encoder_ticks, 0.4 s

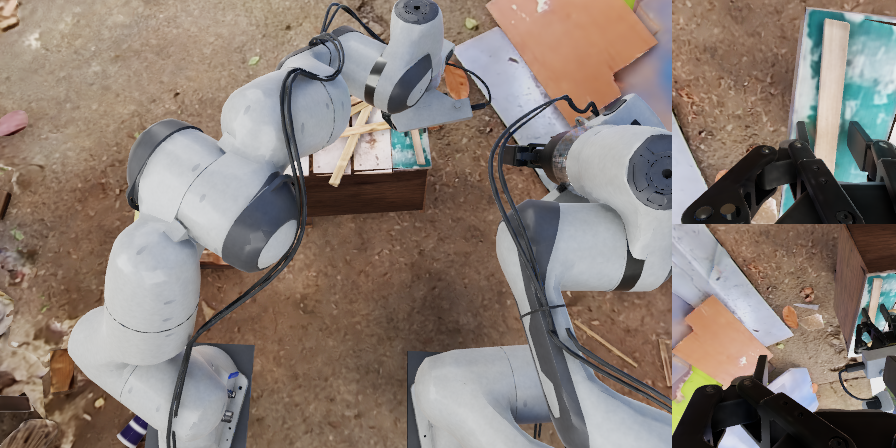R joints 6 -66 -15 -160 -16 124 1, 345 -320 639, 48 -1 -88, 1 100 0, 88. L joints -31 30 -6 -99 -6 130 -45, 526 -162 376, -6 -12 -99, -20 97 -11, 36. Camera -37 -22 1402, 32 2 -95, 4 -100 -1
2120,1301,1875,229,1869,3459,2061,88,1695,2388,1978,924,1975,3533,1538,36

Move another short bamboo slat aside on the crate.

2120,1301,1875,229,1869,3459,2061,87,1692,2388,1980,927,1979,3526,1534,36
